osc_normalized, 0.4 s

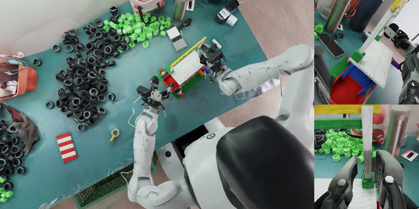R 487 -220 244, 98 19 0, 20 -98 -1, 24. L 427 18 244, 63 -77 11, -68 -48 56, 99. Camera 296 130 1265, 4 -2 -100, -48 -88 0

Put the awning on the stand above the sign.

[-0.164, -0.044, 0.014, 0.003, -0.010, 0.000, 0.60, -0.011, 0.164, -0.096, 0.126, 0.027, 0.000, 0.04]
